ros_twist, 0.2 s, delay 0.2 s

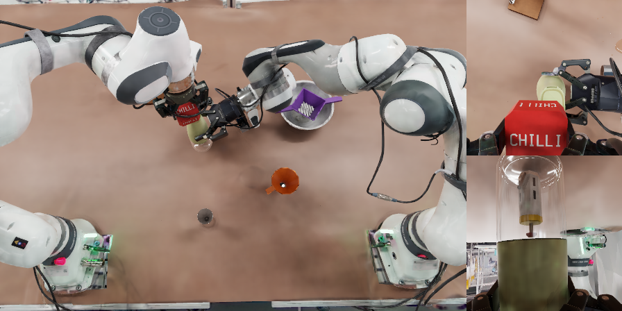R 333 140 136, -38 89 -23, -92 -39 0, 68. L 318 138 290, 3 3 -100, 41 -91 -1, 62. Camera -82 9 1055, 33 0 -94, -1 -100 -1

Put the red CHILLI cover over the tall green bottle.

right_twist: {linear: {x: 0.000, y: 0.000, z: 0.000}, angular: {x: 0.00, y: 0.00, z: 0.00}}
right_gripper: {position: 0.028}
left_twist: {linear: {x: -0.002, y: 0.002, z: 0.003}, angular: {x: 0.00, y: 0.00, z: 0.00}}
left_gripper: {position: 0.022}
